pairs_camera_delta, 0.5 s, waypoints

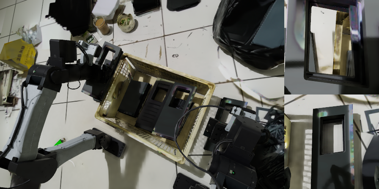R 296 111 543, 44 -24 86, 88 32 -36, 97. L -160 -100 651, 43 -20 88, 89 26 -38, 84. Camera 756, -29 -23 -93

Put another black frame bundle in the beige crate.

R: position x=+0 y=+0 z=+0 grip=+1 | L: position x=+74 y=+73 z=-20 rotation rx=+4.7 ry=+0.9 rz=+4.1 grip=-41
